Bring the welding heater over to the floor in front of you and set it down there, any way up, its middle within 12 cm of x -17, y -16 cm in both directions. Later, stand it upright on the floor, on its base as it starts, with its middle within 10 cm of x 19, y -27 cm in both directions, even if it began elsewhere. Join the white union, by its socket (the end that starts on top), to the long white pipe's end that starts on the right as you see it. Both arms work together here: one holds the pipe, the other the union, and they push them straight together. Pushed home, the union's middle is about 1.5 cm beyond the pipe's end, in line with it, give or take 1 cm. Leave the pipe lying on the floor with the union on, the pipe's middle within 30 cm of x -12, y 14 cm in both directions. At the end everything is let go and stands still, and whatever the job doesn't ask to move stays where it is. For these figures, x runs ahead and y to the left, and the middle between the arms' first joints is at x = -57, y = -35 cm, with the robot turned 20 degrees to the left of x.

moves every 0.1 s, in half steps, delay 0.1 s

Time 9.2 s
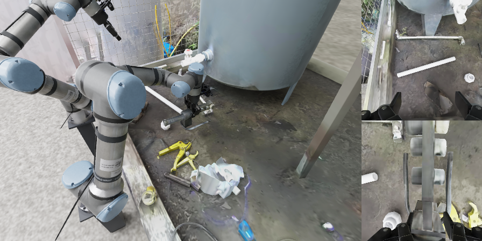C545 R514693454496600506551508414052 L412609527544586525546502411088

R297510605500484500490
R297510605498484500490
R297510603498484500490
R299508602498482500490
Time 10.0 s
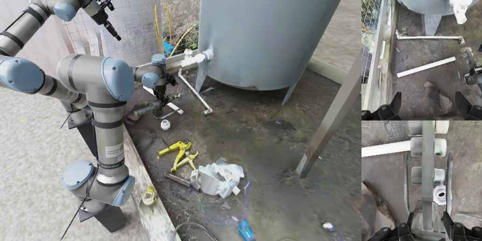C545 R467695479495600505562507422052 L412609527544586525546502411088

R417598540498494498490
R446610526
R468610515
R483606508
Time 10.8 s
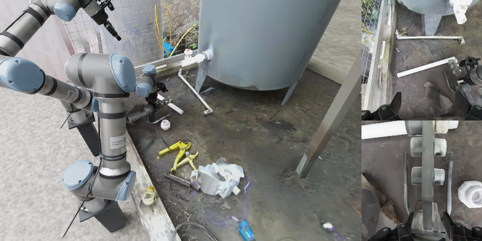C545 R454714486495600505565507424052 L412609527544586525546502411088

R498514498
R498510498
R498508498
R500504500
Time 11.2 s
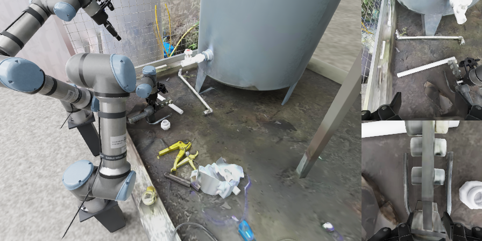C545 R454716486495600504565506424052 L412609527544586525546502411088

R500502500
hold
hold
hold
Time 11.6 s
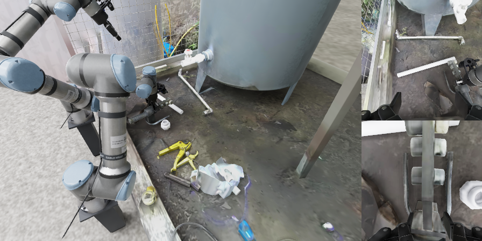C545 R453717486495600504565506424052 L412609527544586525546502411088

hold
R500508500
R500518500
R498526500
R498534500
R498532498
R498526498
R500520498
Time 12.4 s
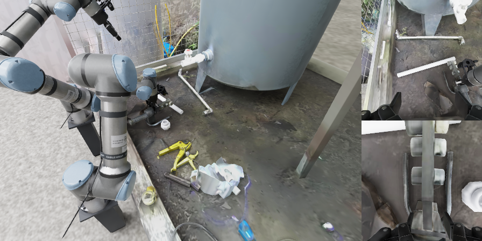C545 R453720486495600504565506424052 L412609527544586525546502411088

R500514498
R500508498500498502536
R500504498500498502536
R500502498500498502536
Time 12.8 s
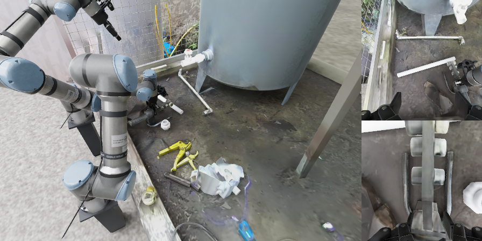C545 R453722486495600504565506424052 L412609527544586525546502411088

R500502498500500500536
R502486498500500500533
R502470498500500500515
R502442498
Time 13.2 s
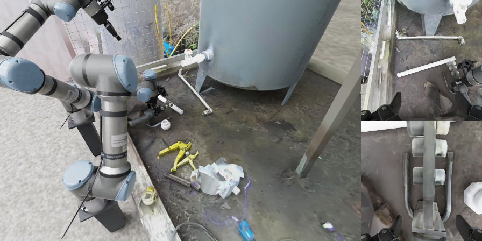C545 R453721486495600505566507425088 L412609527544586525546502411088

R502418498
R500414502
R500416502
R500438500
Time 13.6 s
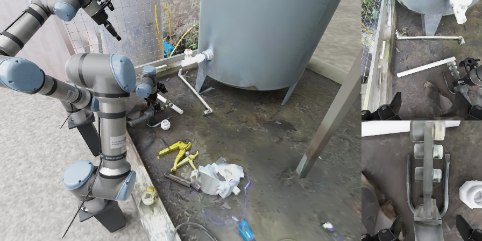C545 R453714485495600505566507425088 L412609527544586525546502411088

R500458500
R500476500
R500486500
R500492502
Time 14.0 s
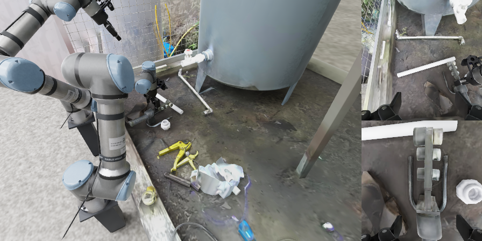C545 R453708485495600505566507425088 L412609527544586525546502411088

R500494502
hold
hold
hold
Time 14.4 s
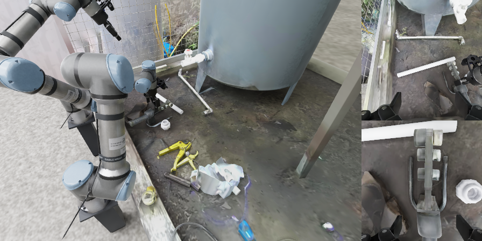C545 R453707486495600505566507425088 L412609527544586525546502411088

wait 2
R500524500
R498546500
R498570500502500502500
R498590498
R498588498
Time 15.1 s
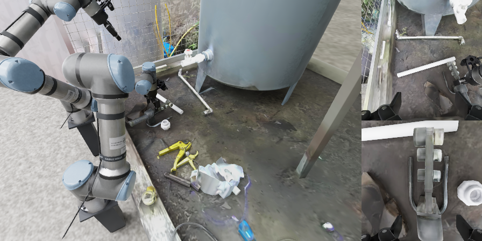C545 R453711486495600505566508425088 L412609527544586525546502411088

R497582497
R499560496
R499540496
R499522496500500500460
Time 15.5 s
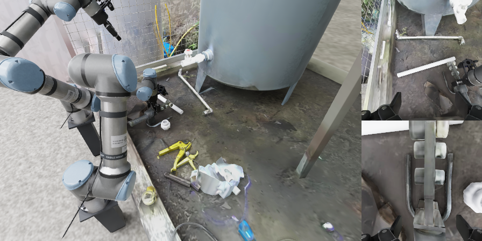C545 R453720486494600506565508425088 L412609527544586525546502411088

R499510496500500500460
R500504498500500500460
hold
R500498500500500500460
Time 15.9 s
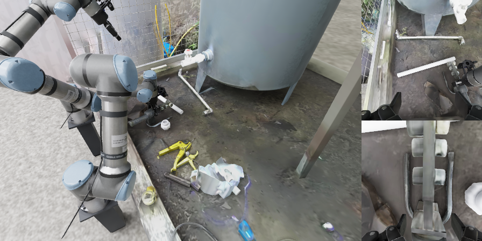C545 R453722486494600506565508425067 L412609527544586525546502411088

R500498500500500500460
R500498500500500500460
R500498500500500500460
R500476500500500500460
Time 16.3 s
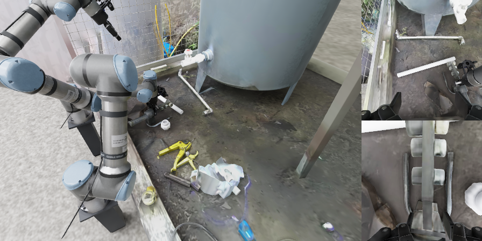C545 R453722486494600506565508425052 L412609527544586525546502411088

R500454500
R500412498
R501374504
R515352501
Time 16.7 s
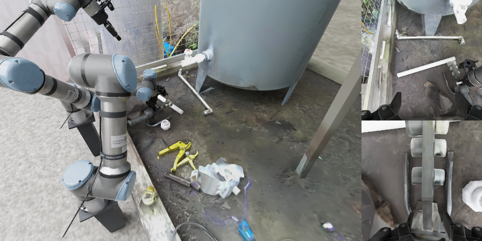C545 R453718485494600505565508425052 L412609527544586525546502411088

R530340496
R576360482502504500490
R616382469502506500490
R654418457502508500490
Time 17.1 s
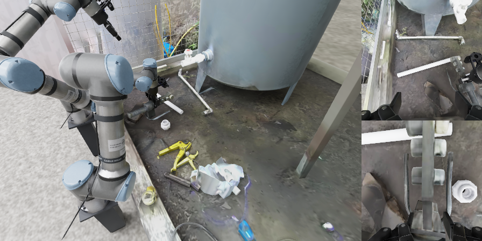C545 R457702484494600505565508424052 L412609527544586525546502411088

R681446449504510499490
R697466444504510499490
R704480442504510499490
R708490439502512500490
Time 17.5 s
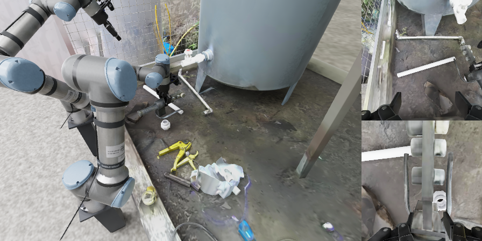C545 R477694478495600506562508422052 L412609527544586525546502411088

R710494439502512502490
R712494438502512502490
R711496436502512500490
R713496436502512500490
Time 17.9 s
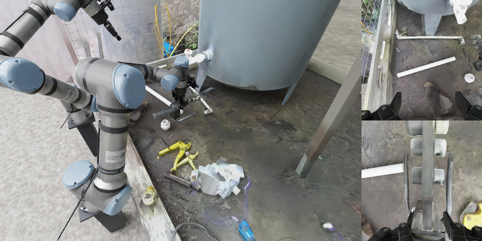C545 R502694471494600507558509419052 L412609527544586525546502411088

R713496436500512500490
R704508440500510500490
R694520442500510500490
R658544454502508500490
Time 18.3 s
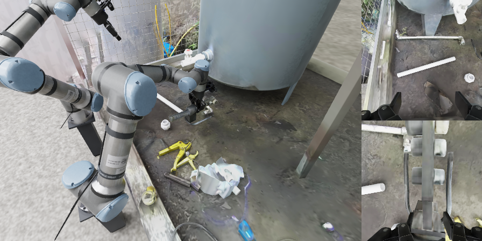C545 R527694463495600507554509416052 L412609527544586525546502411088

R623564463502506500490
R585584476
R554596486
R533594493
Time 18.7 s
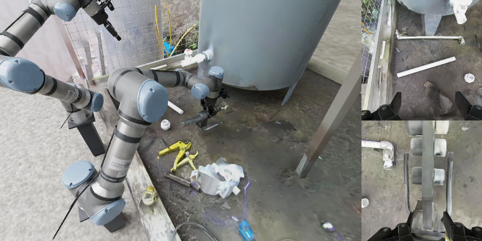C545 R543702458495600508552509415052 L412609527544586525546502411088

R518590498
R510566498
R506544499
R504522501
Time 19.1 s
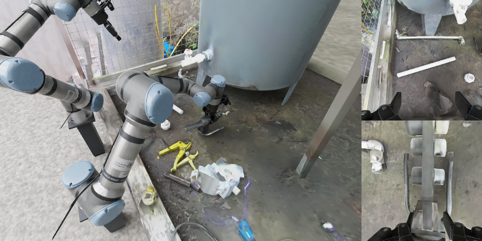C545 R546713458495600508551510415052 L412609527544586525546502411088

R502510502
hold
hold
R500494500
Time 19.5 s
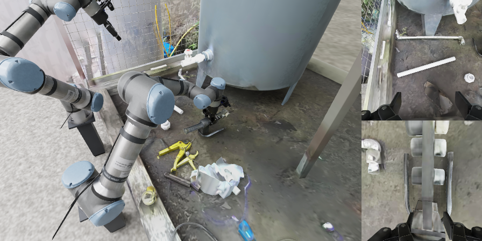C545 R546715458495600508552510415052 L412609527544586525546502411088

R500494500
R500494500
R500494500
R500494500
R500494500
R500494502
hold
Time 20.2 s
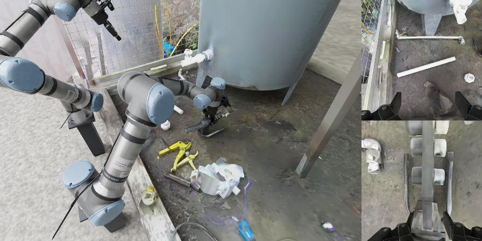C545 R546715458495600508552510415052 L412609527544586525546502411088

hold
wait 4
R500512500
R500524500
R500532500
